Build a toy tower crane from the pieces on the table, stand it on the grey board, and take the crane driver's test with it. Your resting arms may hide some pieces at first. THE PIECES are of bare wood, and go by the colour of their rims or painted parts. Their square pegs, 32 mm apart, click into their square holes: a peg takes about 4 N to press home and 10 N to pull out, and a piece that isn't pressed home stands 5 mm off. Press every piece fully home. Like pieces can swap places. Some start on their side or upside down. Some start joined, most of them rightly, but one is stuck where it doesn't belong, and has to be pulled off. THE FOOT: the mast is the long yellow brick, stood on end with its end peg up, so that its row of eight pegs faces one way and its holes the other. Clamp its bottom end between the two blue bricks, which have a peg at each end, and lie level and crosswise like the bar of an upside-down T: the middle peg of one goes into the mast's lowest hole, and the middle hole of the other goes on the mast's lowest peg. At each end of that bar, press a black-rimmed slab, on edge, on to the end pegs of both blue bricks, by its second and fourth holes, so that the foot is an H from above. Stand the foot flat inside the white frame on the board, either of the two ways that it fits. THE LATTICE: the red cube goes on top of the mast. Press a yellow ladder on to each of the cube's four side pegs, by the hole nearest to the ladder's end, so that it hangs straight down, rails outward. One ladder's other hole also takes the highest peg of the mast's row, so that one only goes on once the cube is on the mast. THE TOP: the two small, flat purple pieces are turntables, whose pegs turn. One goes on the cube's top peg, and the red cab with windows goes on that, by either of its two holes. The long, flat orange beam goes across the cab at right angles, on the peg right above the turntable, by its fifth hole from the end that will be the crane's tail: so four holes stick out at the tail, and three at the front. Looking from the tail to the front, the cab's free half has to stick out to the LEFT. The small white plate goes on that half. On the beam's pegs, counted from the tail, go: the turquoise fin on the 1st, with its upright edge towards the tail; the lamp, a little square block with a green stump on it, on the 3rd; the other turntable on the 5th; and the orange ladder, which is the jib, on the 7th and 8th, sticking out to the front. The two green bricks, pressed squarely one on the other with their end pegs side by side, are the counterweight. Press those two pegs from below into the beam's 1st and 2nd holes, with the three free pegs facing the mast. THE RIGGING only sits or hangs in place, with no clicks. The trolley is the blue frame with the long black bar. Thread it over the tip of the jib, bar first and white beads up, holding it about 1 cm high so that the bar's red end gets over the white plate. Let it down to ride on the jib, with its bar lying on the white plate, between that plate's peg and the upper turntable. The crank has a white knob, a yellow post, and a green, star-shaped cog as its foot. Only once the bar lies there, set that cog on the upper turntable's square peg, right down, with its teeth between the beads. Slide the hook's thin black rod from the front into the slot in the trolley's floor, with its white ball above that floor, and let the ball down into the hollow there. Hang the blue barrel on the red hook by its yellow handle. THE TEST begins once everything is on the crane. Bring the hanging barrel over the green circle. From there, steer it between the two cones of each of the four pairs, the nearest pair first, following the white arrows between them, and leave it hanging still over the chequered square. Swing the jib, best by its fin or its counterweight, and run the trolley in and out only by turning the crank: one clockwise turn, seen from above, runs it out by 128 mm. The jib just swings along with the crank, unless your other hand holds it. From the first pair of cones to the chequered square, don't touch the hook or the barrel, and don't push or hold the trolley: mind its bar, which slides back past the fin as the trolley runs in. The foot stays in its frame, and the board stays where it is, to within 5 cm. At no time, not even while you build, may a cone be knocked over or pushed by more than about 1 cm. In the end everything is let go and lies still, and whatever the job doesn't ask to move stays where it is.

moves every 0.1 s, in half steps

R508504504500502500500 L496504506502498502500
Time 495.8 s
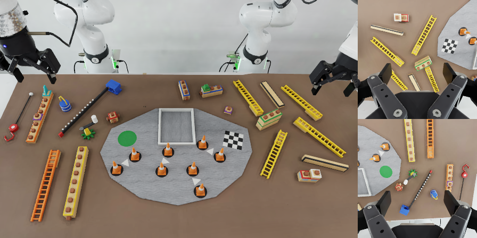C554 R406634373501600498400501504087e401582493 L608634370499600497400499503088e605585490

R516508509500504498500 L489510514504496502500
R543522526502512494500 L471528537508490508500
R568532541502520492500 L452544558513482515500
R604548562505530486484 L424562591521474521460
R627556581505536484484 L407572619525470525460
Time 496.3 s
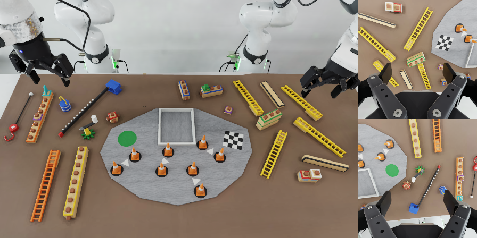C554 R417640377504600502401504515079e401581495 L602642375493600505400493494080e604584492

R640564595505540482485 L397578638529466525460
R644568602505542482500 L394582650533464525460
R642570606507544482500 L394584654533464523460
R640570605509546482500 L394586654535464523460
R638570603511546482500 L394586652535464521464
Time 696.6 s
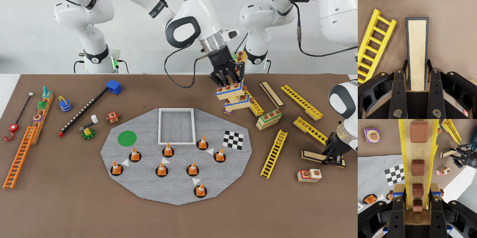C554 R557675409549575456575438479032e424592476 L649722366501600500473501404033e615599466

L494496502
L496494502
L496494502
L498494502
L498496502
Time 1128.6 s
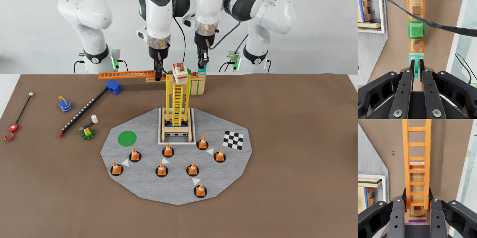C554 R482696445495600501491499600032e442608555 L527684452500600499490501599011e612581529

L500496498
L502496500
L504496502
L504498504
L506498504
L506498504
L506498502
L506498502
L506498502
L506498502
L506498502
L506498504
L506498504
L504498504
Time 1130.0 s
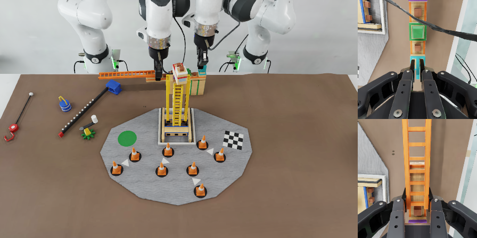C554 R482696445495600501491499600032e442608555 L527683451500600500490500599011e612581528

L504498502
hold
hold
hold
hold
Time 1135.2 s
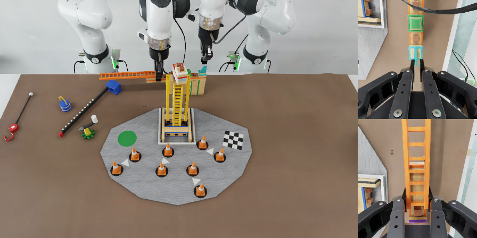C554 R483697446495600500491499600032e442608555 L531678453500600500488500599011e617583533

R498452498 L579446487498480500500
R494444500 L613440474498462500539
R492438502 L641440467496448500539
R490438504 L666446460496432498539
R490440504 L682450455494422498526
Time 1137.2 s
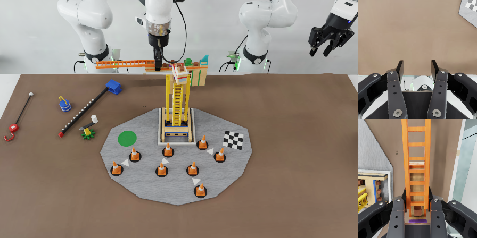C554 R482682446495600501491499600032e439607556 L627648431495600497401494492050e612588552

L531496485506496488500
L531496487506496488500
L531496487506496488500
L525498487504496490500
L516500489504498494500
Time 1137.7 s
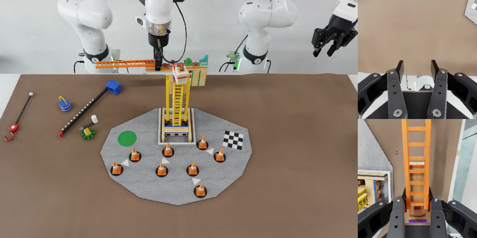C554 R482682446495600501491499600032e439607556 L631647430499600498401498490050e611587550

L508502492
hold
hold
L498498504
L498498506
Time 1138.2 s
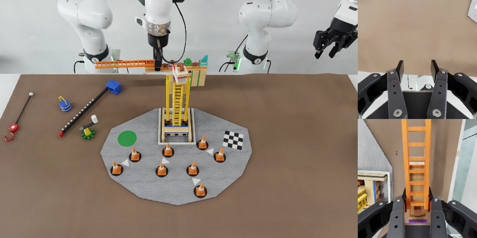C554 R482682446495600501491499600032e439607556 L632647429500600500401500489050e611586547

L498498504
L498498504
L498498504
L498498504
L498498504
L498498504
L498498504
L498500504
L498502504
L498504502
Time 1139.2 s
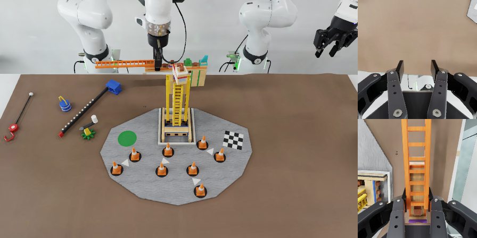C554 R482682446495600501491499600032e439607556 L632647429500600499401500489050e611586548

L498504502
L498506502
L498504502
hold
hold
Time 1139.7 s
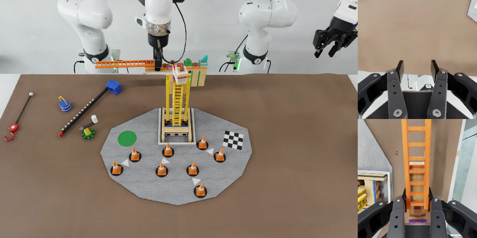C554 R482682446495600501491499600032e438607556 L631647430500600500401500490050e611586548

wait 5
R508486504500498500490e492492498
R527452515500490496490e468474493
R549398530500482492490e433446483
R562338540502474488490e393416464
R560294544507472484490e359386429
R545278528515476483490e340366382
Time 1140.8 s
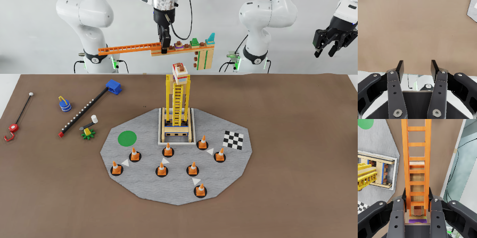C554 R489659451498600492476508597032e427601556 L631647430500600500401500490050e611586548

R520292493519484485490e342360334
R498328446524492489490e366370293
R488376403524500499490e403390268
R487424377524506507490e445418266
R493462372519512515490e482446285
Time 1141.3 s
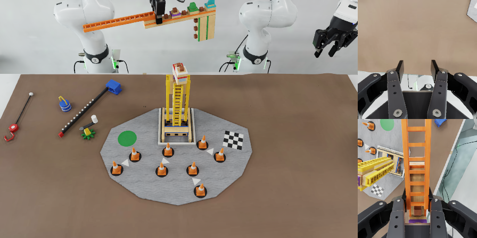C554 R484627441504600495471506595032e404584534 L631647430500600500401500490050e611586548

R500488388515512517490e507468320
R507500418509512516490e519484369
R512502452508508512490e519494415
R511502478506506508490
R506500490504506506490
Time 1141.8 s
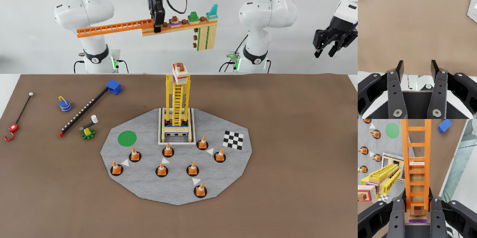C554 R485626430499600499473501596032e404580515 L631647430500600499401500490050e611586548

R502502490504506506490
R500504490504506506490
R500506488504506506490
R504508488504504506490
R506508488
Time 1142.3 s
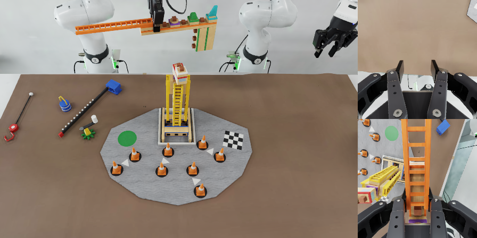C554 R484625429497600499475500597032e405580514 L631647430500600499401500490050e611586548

R508506490
R504502494
hold
R498496504
R496496506
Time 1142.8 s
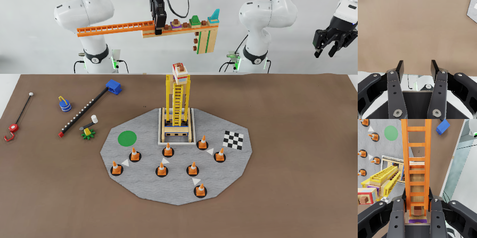C554 R485626428496600501476498597032e406580511 L631647430500600499401500490050e611586548

R496498506
R496498504
R494500504
R494500504
R494500504
R496500504
R496500504
R496502502
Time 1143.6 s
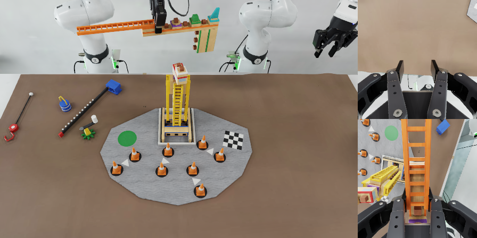C554 R485625428496600500475499597032e406580511 L631647430500600499401500490050e611586548

R496504502
R496504502
R498504500
hold
hold
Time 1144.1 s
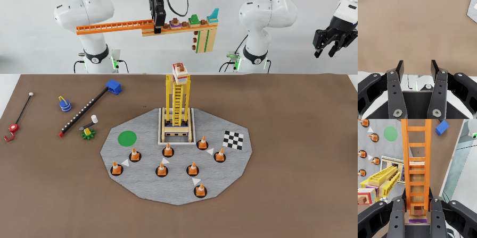C554 R485626429496600500476498597032e406580512 L631647430500600499401500490050e611586548

hold
R502500496
R502500490
R503500482
R506502456498500496490
R509504434
R514506400
R519510377502498496490
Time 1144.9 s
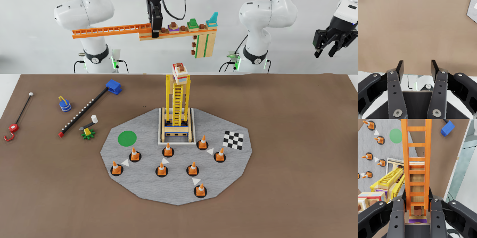C554 R483626421497600498478502597032e407581509 L631647430500600499401500490050e611586548

R527512365504496496490
R533514361504496496490
R535518381504496496490
R536518401504494496490
R531516429504494498490
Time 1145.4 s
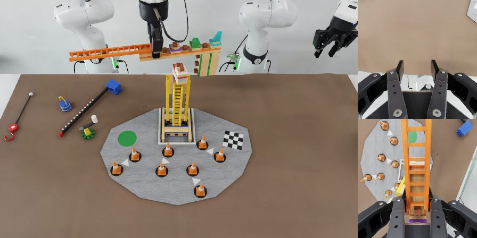C554 R485630402499600499478501598032e412582495 L631647430500600499401500490050e611586548

R526514451502494498490
R521508467
R517504477
R515500483
R513500482
R513502484
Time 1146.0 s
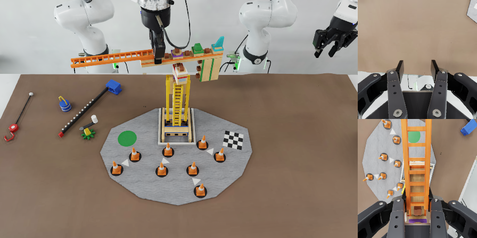C554 R487631399499600499478501598032e414584491 L631647430500600499401500490050e611586548

R513502484
R513502484
R511502486
R508502492
R504502498
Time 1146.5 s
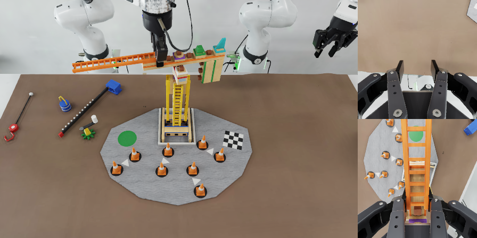C554 R488631396500600499476501597032e415584489 L631647430500600499401500490050e611586548

R500498504
R498496508
R496496510
R496498508
R496500506
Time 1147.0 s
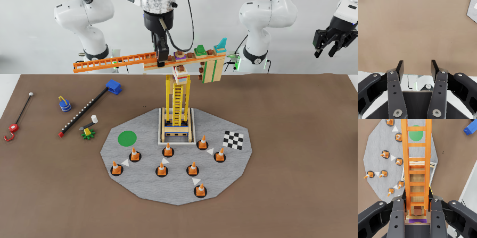C554 R489631396500600499475501597032e415585488 L631647430500600499401500490050e611586548

R496500504
R496500504
R496500504
R496500504
R496500504
R496500504
R496500504
R496500504
R498502504
R498502502
hold
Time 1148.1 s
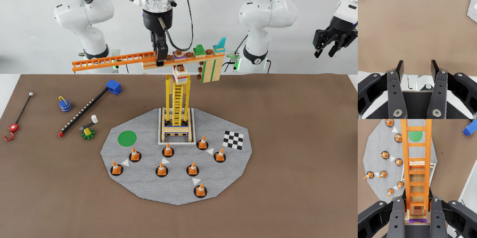C554 R488631397499600499476500597032e415584489 L631647430500600499401500490050e611586548

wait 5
R504502498
R504504498502502498490
R504506498
R506508498
R506508498
R508508496
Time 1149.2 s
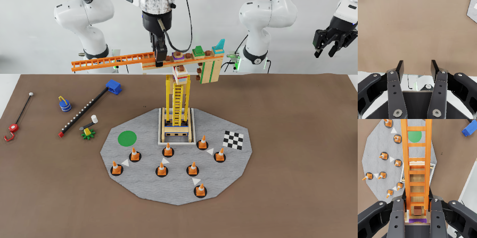C554 R487632397499600500476500597032e415584489 L631647430500600499401500490050e611586548

R508508496
R510506494
R508506494
R508504496
R508504496
R510504496
R508502496
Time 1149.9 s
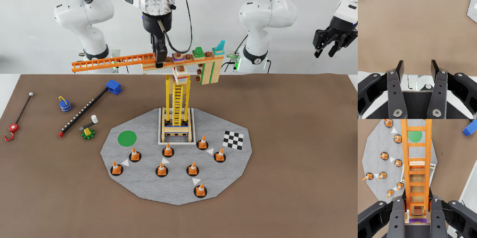C554 R488633396499600500476500597032e415584489 L631647430500600499401500490050e611586548

R508502498
R508502498
R508502498
R506502498
R506502498
R504500498
hold
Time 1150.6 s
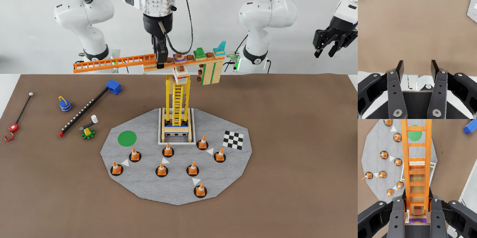C554 R488633396500600500477500597032e415584488 L631647430500600499401500490050e611586548

hold
R502496498
R502496498
hold
hold
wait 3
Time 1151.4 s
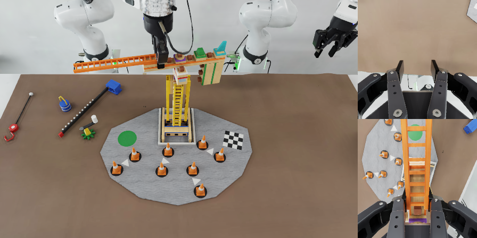C554 R489633396500600500477500597032e415585488 L631647430500600499401500490050e611586548

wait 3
R498502502
R498504502
R498506502
R496508502
R496510502
R496512502
R496512502
R496514502
R496514502
R496514502
R496512502
R496512502
R496512502
R496508500
R496502500
R496502502
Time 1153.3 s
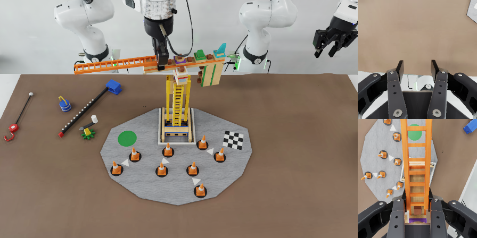C554 R489635396500600501477499597032e415585488 L631647430500600499401500490050e611586548

R496502502
R496502502
R494500502
R494500502
R496500502
